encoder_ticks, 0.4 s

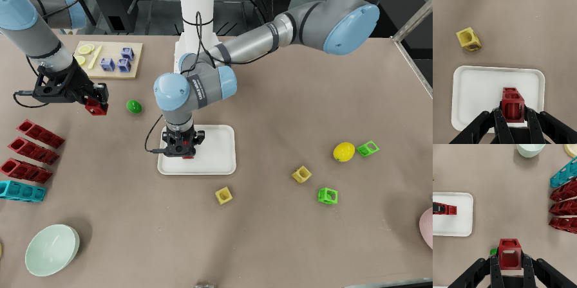R joints 45 -79 121 -96 120 55, 416 -346 182, 0 0 -100, -1 -100 0, 45. L joints -34 -157 -59 -96 -113 -66, 530 -57 82, -1 0 -100, 0 -100 0, 45. Camera 804 10 700, -41 7 -91, 5 100 5
2564,1149,3420,953,3409,2673,45,1665,259,1382,960,766,1300,45

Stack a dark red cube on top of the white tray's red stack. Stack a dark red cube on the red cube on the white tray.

2564,1149,3420,953,3409,2673,5,1667,258,1397,946,767,1298,61
